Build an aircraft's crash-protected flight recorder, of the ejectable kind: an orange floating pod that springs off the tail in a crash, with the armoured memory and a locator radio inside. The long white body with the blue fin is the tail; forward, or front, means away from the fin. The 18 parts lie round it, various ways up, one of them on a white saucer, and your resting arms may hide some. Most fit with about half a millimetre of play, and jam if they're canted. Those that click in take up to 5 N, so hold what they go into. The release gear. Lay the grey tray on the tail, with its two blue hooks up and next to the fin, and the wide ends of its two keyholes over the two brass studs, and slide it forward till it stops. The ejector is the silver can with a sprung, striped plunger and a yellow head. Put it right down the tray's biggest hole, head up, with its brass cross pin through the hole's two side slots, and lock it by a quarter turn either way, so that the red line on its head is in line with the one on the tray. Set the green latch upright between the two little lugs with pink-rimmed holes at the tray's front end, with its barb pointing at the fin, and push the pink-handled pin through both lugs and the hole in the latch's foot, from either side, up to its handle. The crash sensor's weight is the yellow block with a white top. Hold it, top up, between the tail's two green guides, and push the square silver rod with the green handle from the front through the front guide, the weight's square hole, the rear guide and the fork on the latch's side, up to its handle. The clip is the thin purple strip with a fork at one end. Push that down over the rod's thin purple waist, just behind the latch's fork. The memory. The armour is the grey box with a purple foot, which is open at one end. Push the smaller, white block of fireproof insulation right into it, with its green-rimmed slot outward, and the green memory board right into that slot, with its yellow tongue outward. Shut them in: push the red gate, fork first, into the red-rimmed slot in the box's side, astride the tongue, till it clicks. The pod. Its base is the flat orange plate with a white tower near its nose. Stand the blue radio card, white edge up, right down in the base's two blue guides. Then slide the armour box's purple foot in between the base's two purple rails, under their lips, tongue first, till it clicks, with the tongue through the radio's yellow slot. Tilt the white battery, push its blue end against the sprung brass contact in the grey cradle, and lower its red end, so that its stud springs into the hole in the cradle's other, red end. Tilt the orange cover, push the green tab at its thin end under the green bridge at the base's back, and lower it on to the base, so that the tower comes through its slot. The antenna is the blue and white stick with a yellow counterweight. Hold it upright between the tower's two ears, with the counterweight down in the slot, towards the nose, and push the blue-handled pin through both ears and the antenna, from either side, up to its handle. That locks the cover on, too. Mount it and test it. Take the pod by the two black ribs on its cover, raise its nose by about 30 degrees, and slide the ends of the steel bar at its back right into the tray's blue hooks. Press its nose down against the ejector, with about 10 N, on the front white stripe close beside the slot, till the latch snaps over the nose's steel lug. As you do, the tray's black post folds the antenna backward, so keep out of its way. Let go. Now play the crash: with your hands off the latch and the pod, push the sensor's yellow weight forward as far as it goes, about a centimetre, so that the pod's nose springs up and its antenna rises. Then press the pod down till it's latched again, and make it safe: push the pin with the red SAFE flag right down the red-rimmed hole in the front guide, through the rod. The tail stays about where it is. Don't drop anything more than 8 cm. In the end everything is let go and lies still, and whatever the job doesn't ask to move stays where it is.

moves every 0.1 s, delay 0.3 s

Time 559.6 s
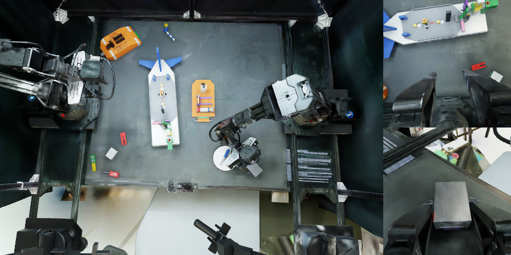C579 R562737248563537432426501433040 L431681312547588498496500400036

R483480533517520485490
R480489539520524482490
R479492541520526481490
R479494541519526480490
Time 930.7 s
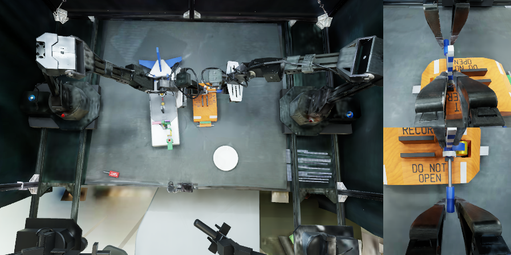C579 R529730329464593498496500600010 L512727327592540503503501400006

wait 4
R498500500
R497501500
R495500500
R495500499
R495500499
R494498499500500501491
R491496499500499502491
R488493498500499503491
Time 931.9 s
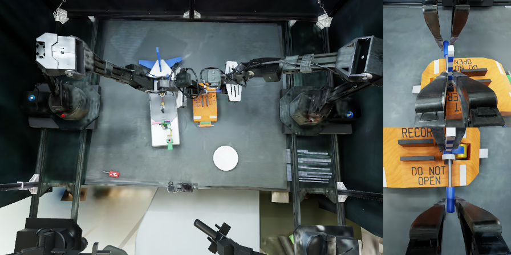C579 R528730329464593499496500600010 L512727327592540503503501400006

R490494499
R491495499
R490497499500499501491
R490498500
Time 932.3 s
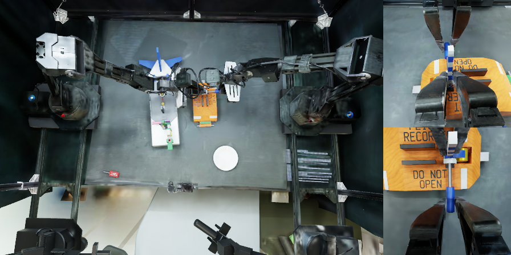C579 R527730328464593498496501600010 L512727327592540503503501400006

R489497500
R490497500
R488495500
R485492500
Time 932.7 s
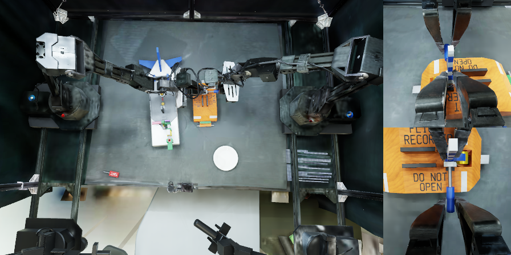C579 R526730328465594498496501600010 L512727327592540503503501400006

R484491499
R500500500500500500491
hold
R499499500
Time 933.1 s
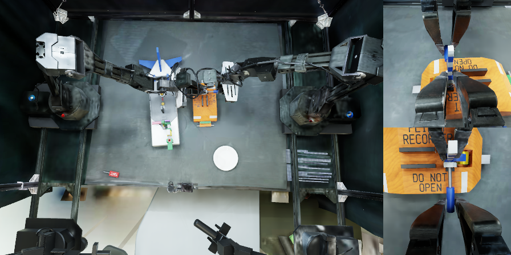C579 R526731328467594497495501600010 L512727327592540503503500400006

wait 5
R496498500
R493497499501500504491
R492497499502500505491
R489496499502500505491
R486495499501500504491
R500500500500500500491
hold
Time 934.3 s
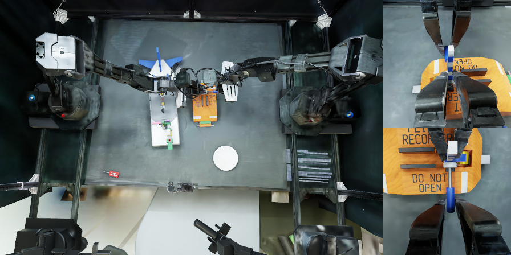C579 R526731328466594498495501600010 L512727327592540503503500400006

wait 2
R495498500501500497491
R492496499502500495491
R490496499502500494491
R487496500
R484495500
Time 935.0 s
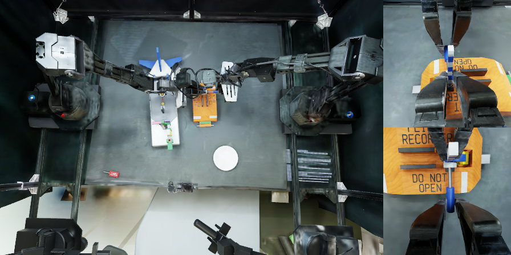C579 R526731328469595498496500600010 L512727327592540503503500400006

R482495499501500503491
R500500500500500500491
hold
hold
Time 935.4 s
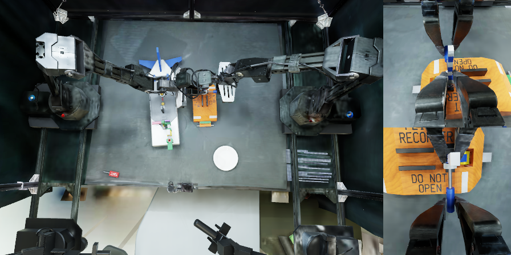C579 R525731328476597499496500600010 L512727327592540503504500400006

hold
hold
L500501500500501501495
hold
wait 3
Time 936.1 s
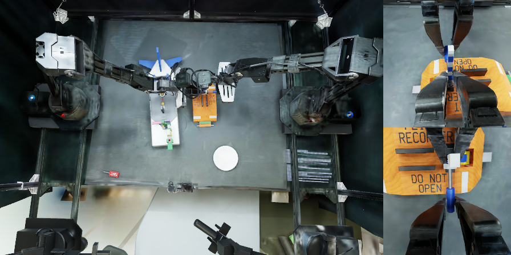C579 R525731328477597499496500600010 L512727327592540503503500400006

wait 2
R497498499501501499491
R495497499501501498491
R494496498501501497491
R492495498502502497491
